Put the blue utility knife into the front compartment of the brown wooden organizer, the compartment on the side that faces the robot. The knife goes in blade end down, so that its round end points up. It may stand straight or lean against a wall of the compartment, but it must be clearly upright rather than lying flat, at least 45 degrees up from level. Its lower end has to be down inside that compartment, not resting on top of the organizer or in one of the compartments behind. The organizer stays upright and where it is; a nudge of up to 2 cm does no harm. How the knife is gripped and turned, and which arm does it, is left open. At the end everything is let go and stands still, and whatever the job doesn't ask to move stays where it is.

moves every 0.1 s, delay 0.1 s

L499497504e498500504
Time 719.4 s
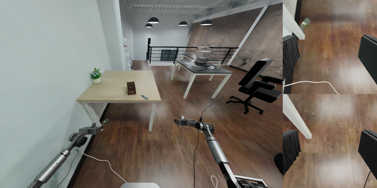C538 R602685376500574567600499501072e606633254 L392696361502574567600498499072e388633240 E500536

R500504497 L502490513499500499500e493500514
R499504497 L501477526499498497500e487499528
R499503498 L499462538499497496500e482496540
R500503498 L497450544499497497500e477491551
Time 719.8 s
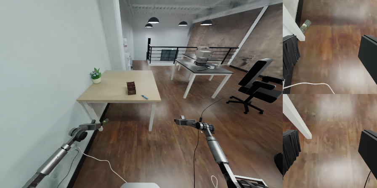C538 R602685376500574567600499501072e606633254 L391689369502575566600495502072e385632248 E500536

R500502498 L495439546498496498500e474485558
L492430543497495498500e473477562
L488422538498494499500e472470562
L482420529498493501500e472463558
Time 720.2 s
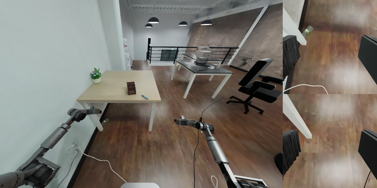C538 R602685376500575567600499501072e606633254 L387662387500577564599491511072e374625271 E500536

L478421518497492502500e472458553
L474423508497490503500e474455546
L472429500497490503500e477455537
L472438494497490503500e480458528
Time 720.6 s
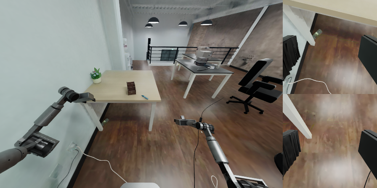C538 R602685376500575567600499501072e606633254 L377630392490580559597494525072e363608292 E500536

L475450490497491503500e483464520
L481464491498493503500e487473513
L488480494499496502500e493484507
L496494497e497494502
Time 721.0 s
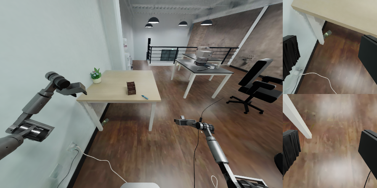C538 R602685376500575567600499501072e606633254 L367610389480581555593498537072e356595300 E500536

hold
L501503499
L501503499
L501503499
L501502500
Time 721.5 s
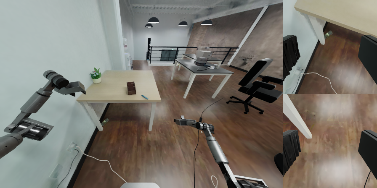C538 R602685376500575567600499501072e606633254 L367609388479581555593499537072e356594300 E500536

B503497494
B507493488
B510490484
B512487481
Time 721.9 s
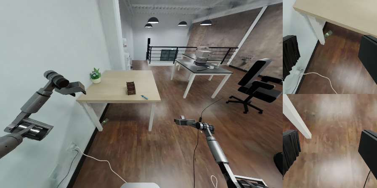C538 R603685376500575567600499500072e606633254 L368609389480581555593499537072e357594301 E500536

B513486480
B513486479
B513486479
B514486480
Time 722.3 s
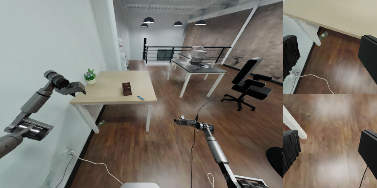C537 R602683378500575567600499500072e605631256 L367607390479581554593499537072e356592303 E500536

B514486480
B514486480
B513486480
B513486480
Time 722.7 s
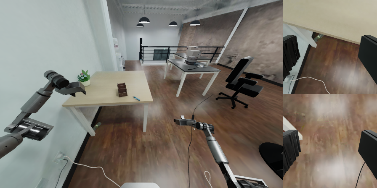C536 R600677380500575567600499500072e603624258 L365601392480581554593499537072e353585305 E500536

B513486480
B513486480
B514486480
B514486479
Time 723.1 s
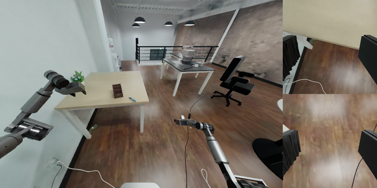C536 R603680381500575567600499500072e606628259 L368604394480581555593499536072e356589306 E500536

B514486479
B514486480
B513486480
B513486480
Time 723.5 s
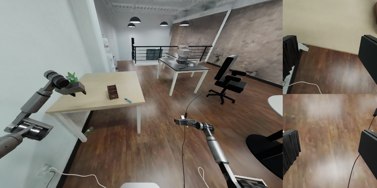C537 R597681379501575567600499499072e599629257 L362606394480581555593499536072e350590307 E500536

B513486480
B513486480
B514486479
B514487480
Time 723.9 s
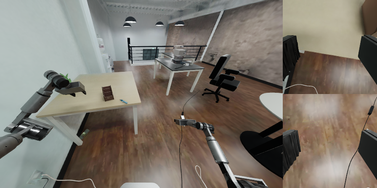C538 R604685378499575567600499502072e610632256 L369609385478581554592499539072e359593297 E500536

B514487479
B514487480
B513486480
B513486480
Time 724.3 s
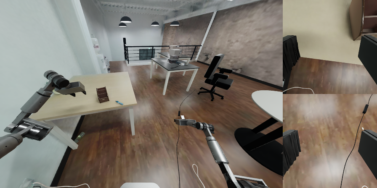C536 R604680380500575567600499500072e607627258 L368604392479581554593499537072e357588304 E500536

B513486479
B514486479
B514486480
B514486480
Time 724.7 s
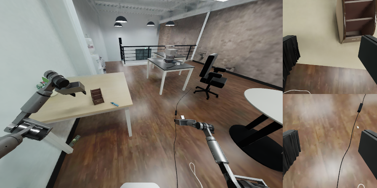C537 R603682375502575567600499498072e603630254 L368607393481581555594499535072e355591305 E500536

B514486480
B513486480
B513487480
B513487479
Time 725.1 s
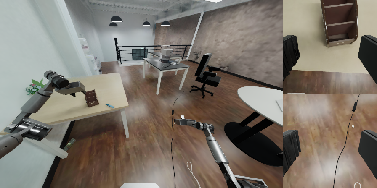C537 R602685377500575567600499501072e606632255 L367609388479581554593499537072e356593300 E500536

B514487479
B514486480
B514486480
B514486480
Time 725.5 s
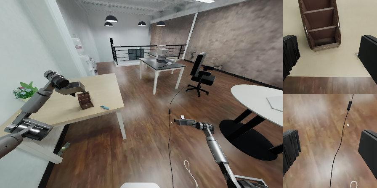C537 R604685377501575567600499500072e607633256 L369609391480581555593499536072e357594304 E500536

B514486480
B514486480
B513486479
B510490485
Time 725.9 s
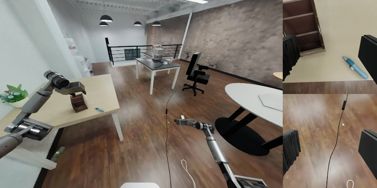C537 R600683377501575567600499499072e601631255 L365608393480581555594499535072e352592305 E500536

B507494491
B504497495
hold
hold
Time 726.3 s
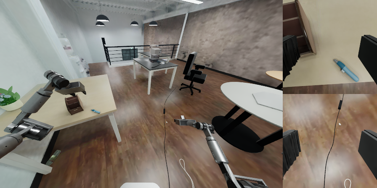C536 R601680377500575567600499500072e604627255 L366604390480581555593499537072e355588302 E500536

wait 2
L500503501500497499500e504502501
L501512504500491497500e513509504
L505524506499484494500e527516508
L510536505498478492500e540522510
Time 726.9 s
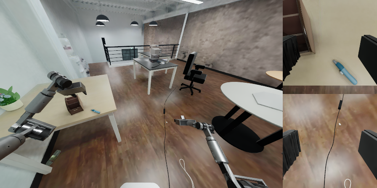C536 R601680377500575567600499500072e604627255 L366608391477582552589496546072e359591303 E500536

L518545502497474492500e550525509
L527551496496473494500e557524507
L535552489495474497500e561522504
L540549484495476500500e562518500
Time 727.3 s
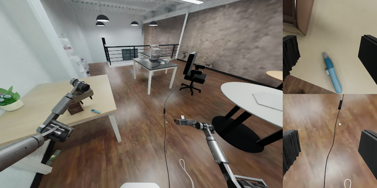C536 R601680377500575567600499500072e604627255 L373627390467587537564492577072e380600306 E500536

L542541480496480502500e559514497
L539532480496484503500e551509495
L532522483497489504500e539505495
L520511489499494503500e523503496
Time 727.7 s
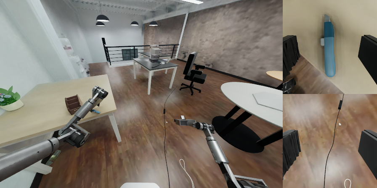C536 R601680377500575567600499500072e604627255 L389643382455587521539498592072e401606305 E500536

L509504496e508501498
L503502499
hold
hold
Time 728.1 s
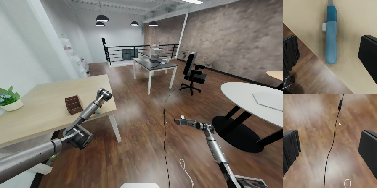C536 R601680377500575567600499500072e604627255 L393645380454587519536499593072e406606304 E500536

hold
L500504501500501500491
L500509501500501500491
L500511501499500500487
L500511501499500500490
L500512500500500500489
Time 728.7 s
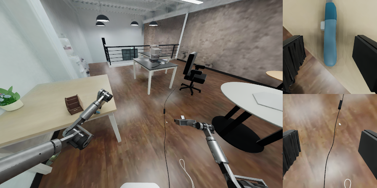C536 R601680377500575567600499500072e604627255 L393648381453587519536500593056e406607304 E500536

L499514499500500500491
L499512499500500500491
L500508500500500500493
L500506500500500500493
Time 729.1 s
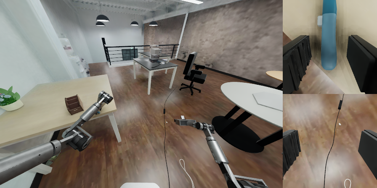C536 R601680377500575567600499500072e604627255 L392652381454586519536499593042e406608303 E500536

L500505500500500500495
L500503499500500500461
L500501499500500500462
L500500500500500500482
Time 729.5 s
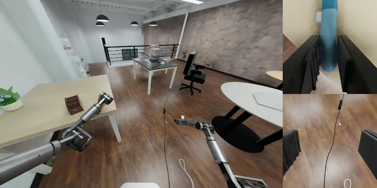C536 R601680377500575567600499500072e604627255 L393654381454586519536499593019e406608302 E500536

L500500500500500500482
L500500500500500500482
L500494500
L500489500
L500487501
L500486501
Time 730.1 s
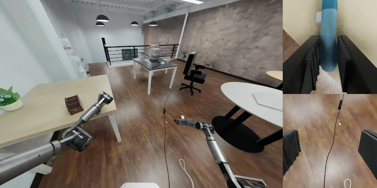C536 R601680377500575567600499500072e604627255 L393652380454587519536499593019e406608302 E500536

L500486501
L500485501
L500485500
L501486500
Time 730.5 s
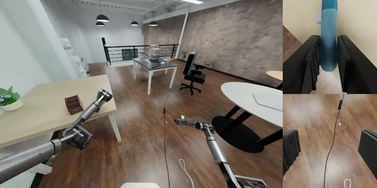C536 R601680377500575567600499500072e604627255 L393646380454587519536499593019e406606304 E500536

L501486501e496494506
L500485501e495494506
L499491501
L500498501
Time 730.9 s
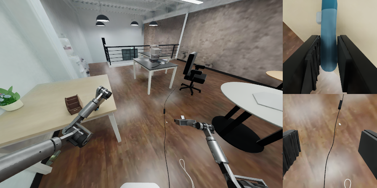C536 R601680377500575567600499500072e604627255 L393641380454587518536499593019e405605306 E500536

hold
hold
L500498502502499498490e500499501
L500494509507494493490e499499501
L499487517513487487490e499498503
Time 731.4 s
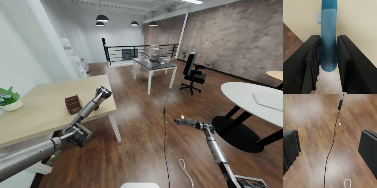C536 R601680377500575567600499500072e604627255 L393640381456587520534496594019e405604306 E500536

L496480523519480481490e499498503
L489473527524475476490e499499503
L480467529526470472490e499499503
L470462527528464468490e500498504
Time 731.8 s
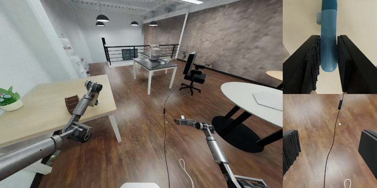C536 R601680377500575566600499500072e604627255 L390631391474590536497462592019e405604307 E500536

L458460522528460466490e501498503
L446462513527459466490e502498504
L437466504526458466490e503498503
L433474494524459467490e503498503
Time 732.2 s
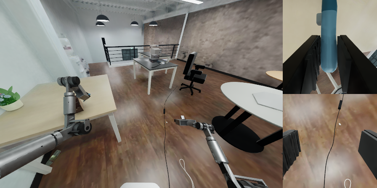C536 R601680377500575566600499500072e604627255 L370614400488578561428451549019e405603308 E500536

L433482485521462470490e503498503
L439491479518466473490e504498503
L448497477514471478490e504498502
L462500479510479484490e502498502
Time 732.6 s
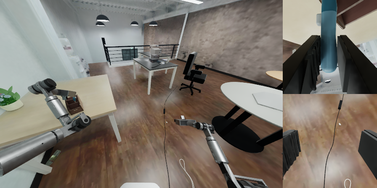C536 R601680377500575566600499500072e604627255 L343608393481564574402484489019e406603309 E500536

L478501487506488491490e502499501
L492501495502495496490e501500500
hold
hold
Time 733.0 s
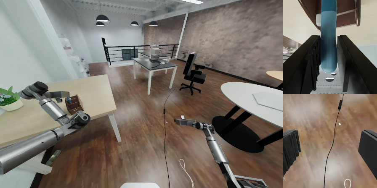C536 R601680377500575566600499500072e604627255 L335608388477561576404497473019e407602310 E500536

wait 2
L501505500
L502510501
L503513500
L504514500
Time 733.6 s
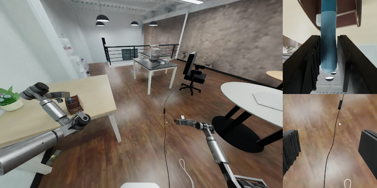C536 R601680377500575566600499500072e604627255 L335609389476561576404497472019e408603309 E500536

L504514500501500500490
L503513500
L503514500
L503513500e498510489
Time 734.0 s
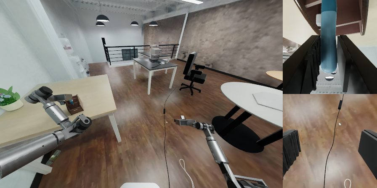C536 R601680377500575566600499500072e604627255 L336615389476560577404497472019e410606306 E500536

L502514499e497511488
L501514498
L501508498
L501507498
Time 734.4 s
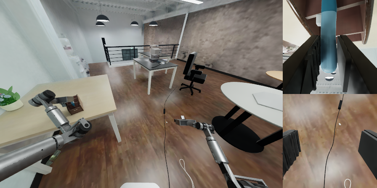C536 R601680377500575566600499500072e604627255 L337620389476560577404497472019e410610302 E500536

L501509499
L501509499
L501508499
L501507499e496507492
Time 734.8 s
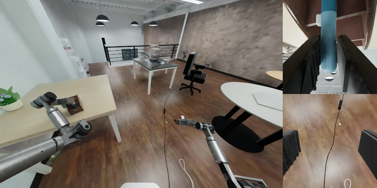C536 R601680377500575566600499500072e604627255 L337623388476560577404497472019e410611300 E500536

L500507499e495507492
L500507499
L501506499
L501505499
